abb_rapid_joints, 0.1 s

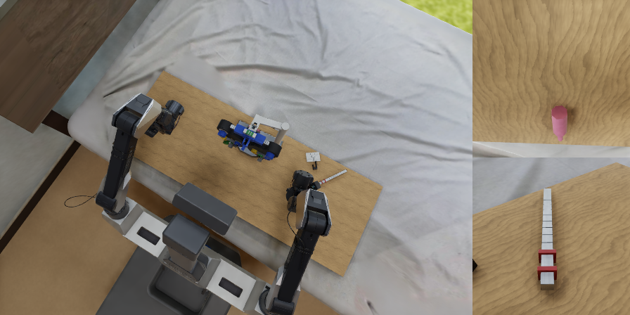R joints 14 134 -55 -39 -35 37, 444 -305 38, 56 -40 -73, -57 -82 1, 31. L joints 3 127 -62 11 44 86, 328 464 80, -6 71 -71, -100 -9 0, 30. Camera 148 -81 1229, 20 11 -97, 49 -87 0
T_ROB_R: MoveAbsJ [14.3,133.7,-54.6,-39.3,-35.0,37.2], vmax, fine, tool0;
T_ROB_R: g_MoveTo 31.3;
T_ROB_L: MoveAbsJ [2.9,126.5,-62.1,11.1,44.1,86.0], vmax, fine, tool0;
T_ROB_L: g_MoveTo 30.4;

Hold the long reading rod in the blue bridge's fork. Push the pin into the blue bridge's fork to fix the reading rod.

T_ROB_R: MoveAbsJ [13.9,133.4,-54.4,-39.9,-34.4,37.0], vmax, fine, tool0;
T_ROB_R: g_MoveTo 30.4;
T_ROB_L: MoveAbsJ [3.0,126.8,-62.0,11.0,44.2,86.0], vmax, fine, tool0;
T_ROB_L: g_MoveTo 29.8;
